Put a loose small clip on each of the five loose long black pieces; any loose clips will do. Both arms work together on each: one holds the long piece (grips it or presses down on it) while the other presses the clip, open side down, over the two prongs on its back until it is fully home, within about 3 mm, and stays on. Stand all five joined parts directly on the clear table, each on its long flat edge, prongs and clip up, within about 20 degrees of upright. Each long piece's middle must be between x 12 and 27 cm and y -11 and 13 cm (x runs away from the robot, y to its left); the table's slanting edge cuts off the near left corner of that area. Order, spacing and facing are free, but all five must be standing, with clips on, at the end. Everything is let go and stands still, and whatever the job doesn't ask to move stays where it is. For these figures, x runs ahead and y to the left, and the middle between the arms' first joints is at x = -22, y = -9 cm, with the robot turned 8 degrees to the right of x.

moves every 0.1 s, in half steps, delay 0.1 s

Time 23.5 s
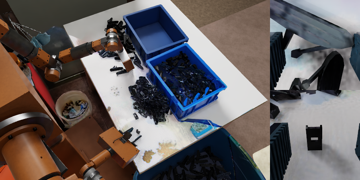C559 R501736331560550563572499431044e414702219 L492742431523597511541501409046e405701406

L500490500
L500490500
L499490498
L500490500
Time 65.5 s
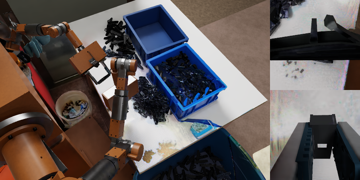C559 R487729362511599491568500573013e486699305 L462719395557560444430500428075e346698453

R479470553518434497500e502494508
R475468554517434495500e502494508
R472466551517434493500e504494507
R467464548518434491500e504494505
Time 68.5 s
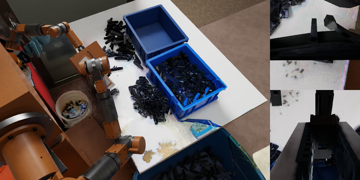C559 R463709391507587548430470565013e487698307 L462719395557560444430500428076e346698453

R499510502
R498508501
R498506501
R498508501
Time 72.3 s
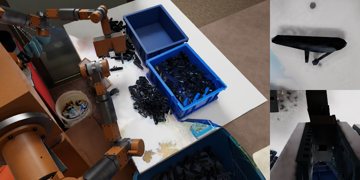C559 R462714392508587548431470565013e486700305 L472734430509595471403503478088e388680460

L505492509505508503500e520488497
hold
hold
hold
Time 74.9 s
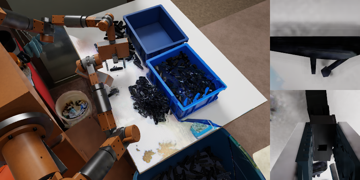C559 R458736403514592537408499539013e483695312 L474744430506597475402500480088e393684453

R504512499e480514489 L499510498
R501510498 L500506500
R499508498
R500504500500500500515 L500500500500498500472
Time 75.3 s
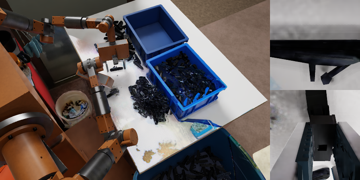C559 R458739402514592537408499538013e480697310 L474746429506597475402500480088e393684453

R500500500500500500515 L500498500500498500472e500508492
R500500500500500500508 L500500500500500500481e502508491
L501500498500500500486
R498488501 L500500500500500500486
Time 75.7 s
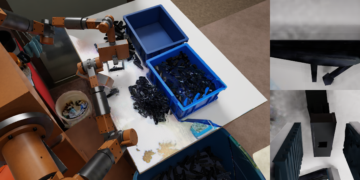C559 R458739402514592537408499538027e480697310 L474746429506597475402500479076e393685452

R496476501 L500500500500500500486
R496476501
R496474501500500500519 L501488502
R498472501500500500519 L499476504
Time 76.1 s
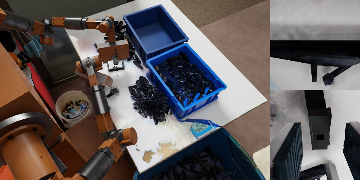C559 R457736402514592536408499538031e480697311 L474746429505597475402500480076e393685452

R498470501500500500511 L499472504
R499476498 L501476502
R499478498 L501476502
R499478498 L501474502
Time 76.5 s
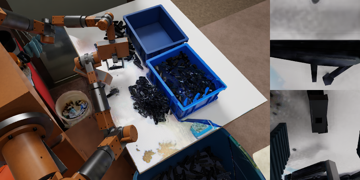C559 R457730402515592536408500538046e480695313 L473740429505597475402500480076e393684453

R498476501 L501472504
R498476501 L501472502
R500480500 L501476502
R500490500 L501486502
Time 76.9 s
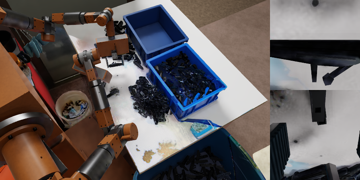C559 R457726401514592536408500538046e481693314 L473735429505597475402500480076e394682454

L500496500
hold
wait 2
R516506491501506496500e502506491
R560516469502526485500e504520476
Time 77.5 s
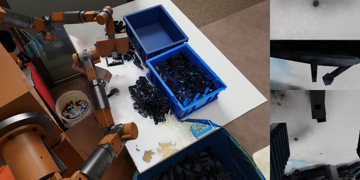C559 R458724402516592537408500540046e481694313 L473734429505597475402500480076e394682454

R600522442504546476500e505534459
R612520424505554474500e505540451
R599514421506550476500e503536451
R561506444506532484500e501524466
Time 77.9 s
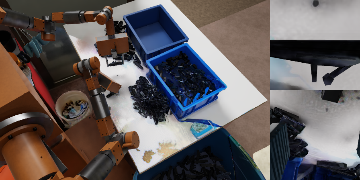C559 R481728388545585528431513571046e482699307 L473734429505597475402500480076e394682454

R521502478503512495500e500510485
R503502495
hold
hold
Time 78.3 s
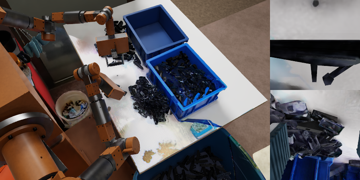C559 R484728384549583526435515575046e482702303 L473734429505597475402500480076e394682454

hold
R511502495503506497500e498504494
R538510481512524491500e496514478
R565516464521540484500e494526462
R578518450523548479500e491532451
R576514442527546476500e488532447
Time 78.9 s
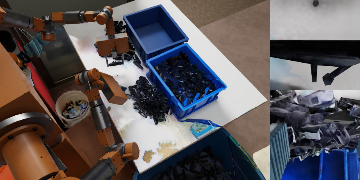C559 R494730379561575523454510588046e481705298 L473734429505597475402500480076e394682454

R560506446525538479500e491528451
R536504463515522488500e493518467
R514504484505508495500e496506486
R501502496
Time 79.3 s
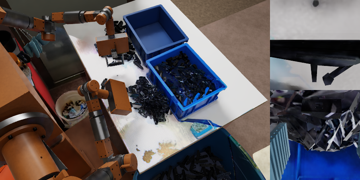C559 R505731370575564518477500597046e480710290 L473734429505597475402500480076e394682454

hold
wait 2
R507508504501502502500 L498500499498492507490
R515518508501504502500 L493498498493484514490
R517520508498506501500 L493496498493482514490
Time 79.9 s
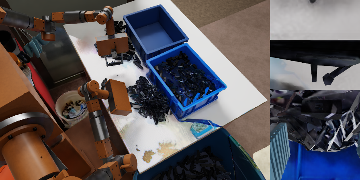C559 R506733371575564517478500598046e479710290 L472734430502596474404495474076e395681454

R518520504e485504498 L495496495492478517490
R517522502e485508490 L492496494491474521490
R510516497 L495496497493484514490
R506512498 L497496497493484514490
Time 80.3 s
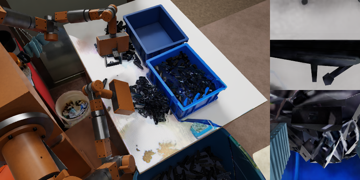C559 R509736372576564516480500598046e478711290 L470733429494595468410481460076e399680452

R506512500 L492494494491476521490
R506512500 L492494492489474522490
R506510500e486504495 L492494494489474522490
R502506499e484504496 L490494494488472524490
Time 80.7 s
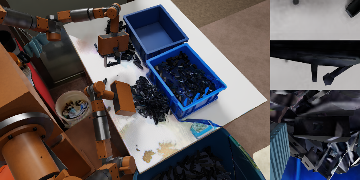C559 R510738372576564516480500598046e477711289 L468733428486590460424464446076e402678451

R498504499 L492494494488472524490
R500500500500500500478 L492494494490472523490
R500500500500500500478 L492492494489472522490
R500500500500500500486 L492494494489474522490
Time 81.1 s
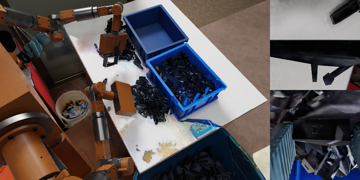C559 R510738372576563516479500598034e476711288 L466731426481584449444447436076e405677449

R500500500500500500491 L490494494490474523490
R500500500500500500491 L492494492490472523490
R500500500500500500490 L492494494490472523490
R498488501 L492496494491476519490
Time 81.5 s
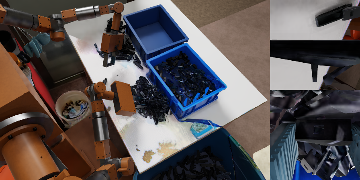C559 R510738372576563516479500598034e476711288 L464730425478575438469434431076e406677449

R494476502e488498508 L493498496492480517490
R495476504e488498508 L493498496492482515490
R494476502 L493498496493484514490
R494472500 L493498498493484514490
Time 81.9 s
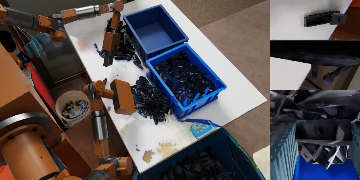C559 R509735372575564515480501598034e475711289 L463729424479570431486428432076e406677449

R494472500 L495498497493484514490
R496478501 L496498499494488510490
R498490501 L493496498493482514490
R500498500 L492494494491474521490
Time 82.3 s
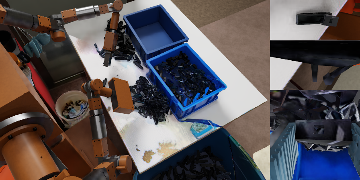C559 R508731372575564515480501598034e474711290 L462728423481564426502424435076e404678449

L490496494490474523490
L490496494490474523490
L490494494490472523490
L490496494487472522490
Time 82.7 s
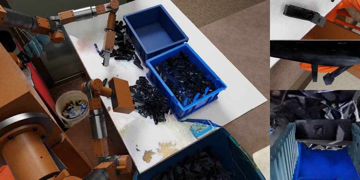C559 R508731372575564515480501598034e474711291 L461727421486556419525422442076e401681449

L492496494487472522490
L492496494490472523490
L491496496490474523490
L491498496490474523490
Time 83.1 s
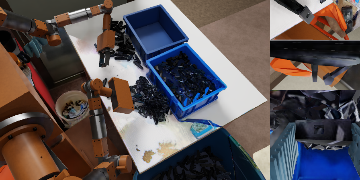C559 R508731372575564515480501598034e474711291 L459725420495546411552425458076e394687448

L490496494490472523490
L490496494489472522490
L490498494489472522490
L490498494489474522490
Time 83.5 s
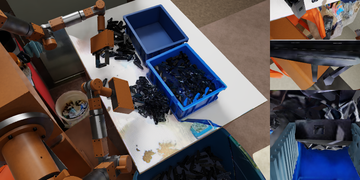C559 R508731372575564515480501598034e474711291 L457724419507539408571433477076e386693447

L491500498493486514490
L493500498495486512490
L495496495492480517490
L493498498493482514490
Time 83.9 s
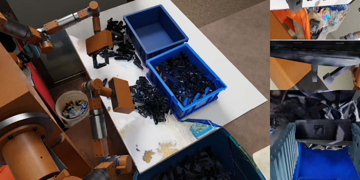C559 R508731372575564515480501598034e474711291 L456724418514536408579440489076e380697445

L493500496493484514490
L493498496492480517490
L493498496493482514490
L493498498493482514490
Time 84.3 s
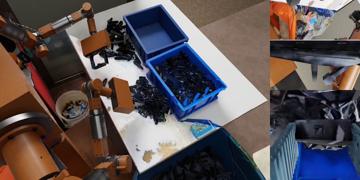C559 R508731372575564515480501598034e474711291 L455723417524533409587451505075e372702442

L493496498492480517490
L493498496492484515490
L493500496492484515490
L493498496493480519490
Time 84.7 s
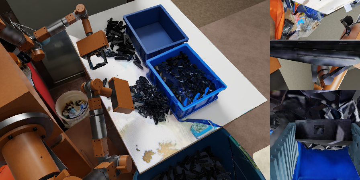C559 R508731372575564515480501598034e474711291 L454722417532531411590462519075e366705438

L493500496493482514490
L496500499497492505490
hold
hold
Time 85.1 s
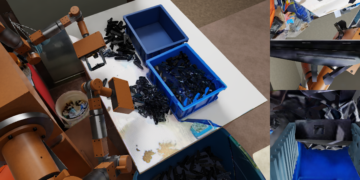C559 R508731372575564515480501598034e474711291 L452723416537531412591469528075e362708436

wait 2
R497500503502502501490e499500502
R489500511508504506490e497498503
R477500521518504512490e493498504
R465500530528508517490e491500505
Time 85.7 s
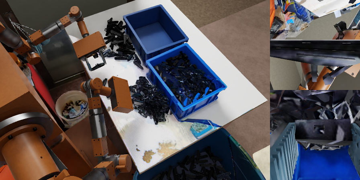C559 R506731373574566517482496598034e474710291 L452723416537531412591469528075e362708436

R454500537533512524490e486498508
R446496544537512529490e484498509
R438490548540516535490e482496511
R431486552542518538490e480496512
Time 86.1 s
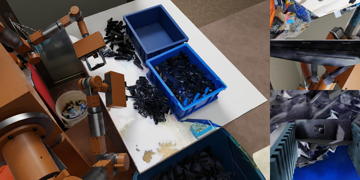C559 R495730383560574530497464593034e471710293 L452723416537531412591469528075e362708436

R425480553544520542490e478496512
R423474552544522546490e480496512
R422468550540522547490e478494512
R424462548538522548490e478494512
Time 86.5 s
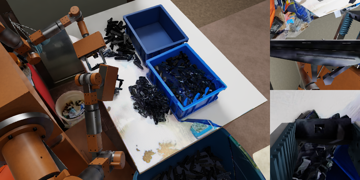C559 R479724394541578547527440576034e467709296 L452723416537531412591469528075e362708436

R425458545536522548490e480494512
R430458540532520547490e482494511
R439458533526518543490e482494509
R447460527521516538490e484494509
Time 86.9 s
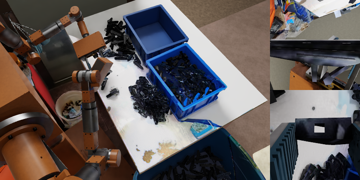C559 R465717402524577560555439556034e463708298 L452723416537531412591469528075e362708436

R456464522517512533490e488496508
R471474514513508524490e491498505
R484486509506506513490e495498504
R495496504e499498502
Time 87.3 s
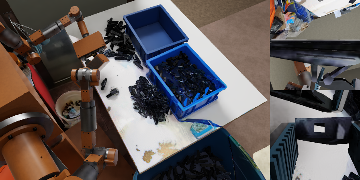C559 R457710406513573567572447544034e461707299 L452723416537531412591469528075e362708436

R498498501
hold
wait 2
R493502512505504511490e501502496
R475506536515512533490e499506490
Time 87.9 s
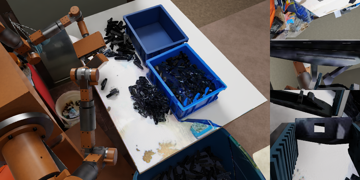C559 R456709407512573568574448543034e460707299 L452723416537531412591469528075e362708436

R466510549520518551490e496510485
R476510535514516544490e496508486
R493506512505508519490e498504492
hold
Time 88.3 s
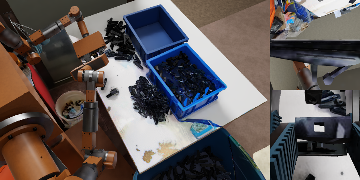C559 R450710415499566575590468529034e460708297 L452723416537531412591469528075e362708436

hold
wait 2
R502508499
R502516499498500499490
R504516499
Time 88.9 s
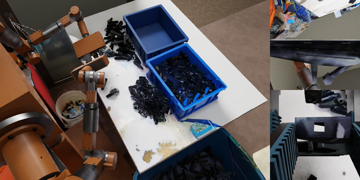C559 R451711415499566575590468529034e460708296 L452723416537531412591469528075e362708436

R504512499
R504512499498502499490
R502512499
R502508499
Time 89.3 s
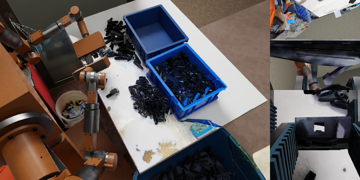C559 R452714415501567574590467529034e460709296 L452723416537531412591469528075e362708436

R502508499
R502508501
R502508501
R502510499
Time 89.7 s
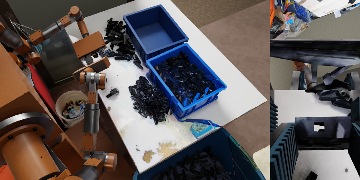C559 R452715415500567574590468529034e460709295 L453723416538531413591469528075e362708436

R500506500
R502506499
R502508501
R502510501
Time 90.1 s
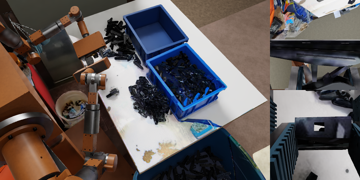C559 R452717415500567574590468529034e460709295 L453723416538531413591469528075e362708436

R504508499
R504508499
R504510501
R502510501
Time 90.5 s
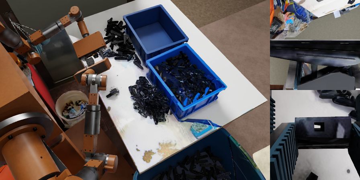C559 R453718416500567575590468529034e461710294 L453723416538531413591469528075e362708436

R502506499
hold
hold
hold
L499500498500500500514
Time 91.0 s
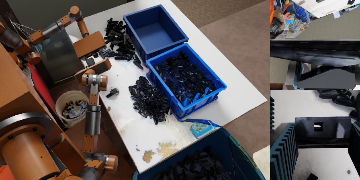C559 R453718416500566575590468529034e461710294 L453723417538531413591469528075e362708436

L499500498500500500514
L500500500500500500508
hold
hold
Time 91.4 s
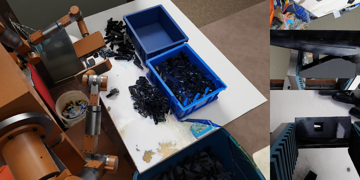C559 R454719416501567574590468529034e461710293 L453722417538531413591469528088e363707437

hold
L502504501510506499500e508494508
L506518507538524494500e533478528
L511526524565544487500e557458551
L514522552583554484500e571442564
L518510580587556485500e571434564
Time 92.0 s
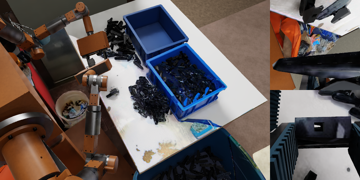C559 R454719416501567574590468529034e461710293 L454728422518564426590458486088e371700444

L519494584574550488500e560438552
L516486560545532492500e538456533
L507492525518512497500e514482513
L502498506
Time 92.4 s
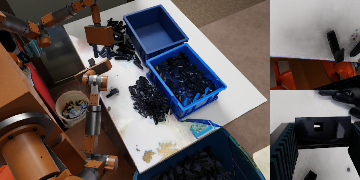C559 R454719416501567574590468529034e461710293 L457726434508586450580464451088e381691452

hold
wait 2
L503506510506504498500e501498502
L511520534524514496500e512488507
L524532564542528495500e526476514
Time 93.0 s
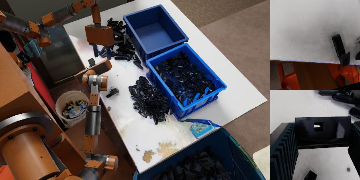C559 R454719416501567574590468529034e461710293 L457728436506589455578467446088e382690453

L532530587553538498500e538464517
L532516595556542499500e540462516
L529502585550538501500e532468512
L520498557532524502500e521478509
